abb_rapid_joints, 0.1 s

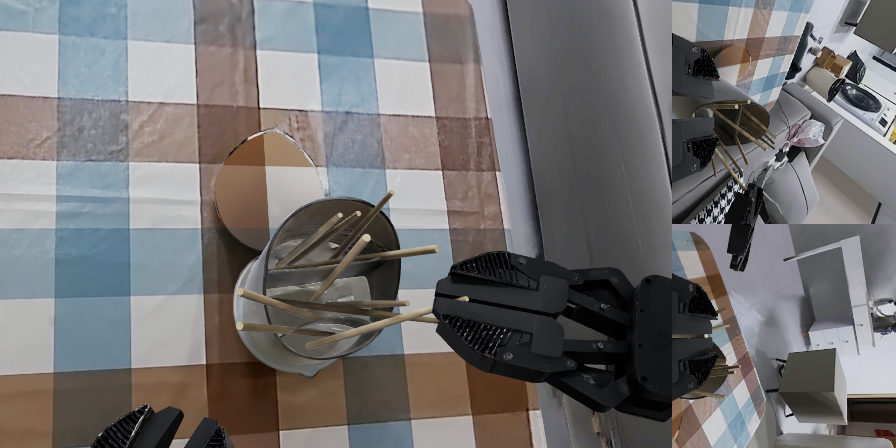R joints -3 -40 37 -95 -28 -3 36, 371 -29 247, 31 90 -29, 92 -36 -13, 3. L joints 37 22 -7 -102 43 -5 -26, 300 149 200, 80 -54 -26, -32 -76 57, 18. Camera 297 206 709, 25 -31 -92, -8 -95 30
T_ROB_R: MoveAbsJ [-3.4,-39.9,36.7,-94.9,-28.1,-2.6,35.9], vmax, fine, tool0;
T_ROB_R: g_MoveTo 3.0;
T_ROB_L: MoveAbsJ [37.2,22.5,-7.3,-101.9,42.6,-5.2,-26.0], vmax, fine, tool0;
T_ROB_L: g_MoveTo 18.1;

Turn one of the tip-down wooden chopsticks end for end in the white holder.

T_ROB_R: MoveAbsJ [-4.5,-36.5,38.2,-88.5,-26.0,-5.6,36.9], vmax, fine, tool0;
T_ROB_R: g_MoveTo 0.0;
T_ROB_L: MoveAbsJ [36.8,22.3,-7.4,-101.6,42.5,-5.1,-26.0], vmax, fine, tool0;
T_ROB_L: g_MoveTo 18.7;
